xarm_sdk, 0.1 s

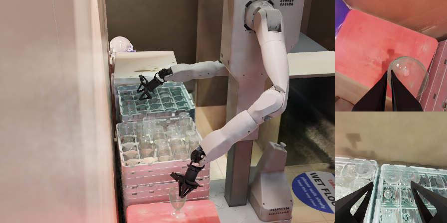R 593 -288 274, 78 -6 -62, 2 -99 13, 89. L 492 535 95, 44 21 -87, 33 -94 -6, 9. Base. Camera 853 2130 1381, -16 -88 -45, -98 18 0
right.set_servo_cartesian([593.5, -288.2, 273.6, 168.2, -50.6, 10.5])
right.set_gripper_position(841)
left.set_servo_cartesian([491.7, 535.1, 94.8, -175.8, -29.0, 17.3])
left.set_gripper_position(83)
base.move(0.0, 0.0, 0.0)

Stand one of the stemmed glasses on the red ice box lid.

left.set_servo_cartesian([480.4, 540.3, 70.8, -175.6, -28.5, 18.7])
left.set_gripper_position(0)
base.move(-0.1, -0.2, 0.0)
